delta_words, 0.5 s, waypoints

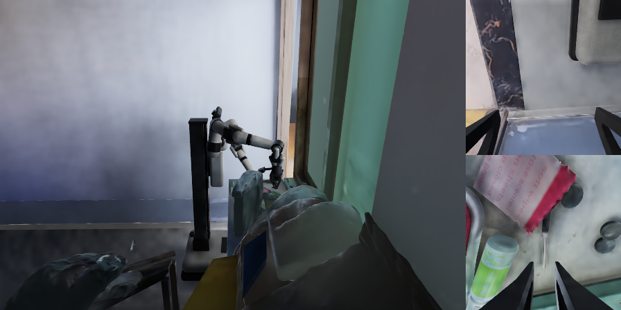R 248 773 1588, 0 100 0, 29 0 96, 18. L 207 1236 2227, -1 100 -1, -100 -1 2, 89. Base. Camera 815, 0 34 94, 100 0 0

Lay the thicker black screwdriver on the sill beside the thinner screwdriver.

R right 5 down 21 away 5 tipaway 0 close 1 L right 0 tipaway 0 B500500500
